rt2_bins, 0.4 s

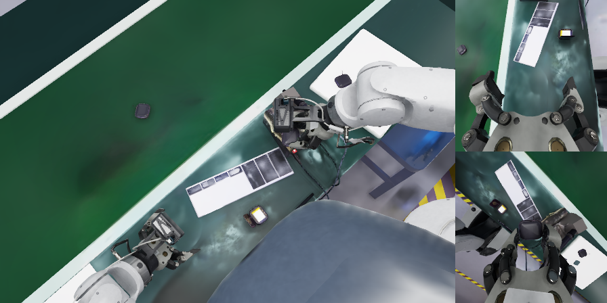R 323 -317 225, 35 35 -87, 69 -73 -1, 47. L 359 21 106, 14 -81 -57, -99 -6 -15, 121. Camera 189 18 1017, 25 -23 -94, -68 -73 0

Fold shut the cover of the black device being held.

0 131 95 144 127 129 102 177 128 128 128 128 128 128 0
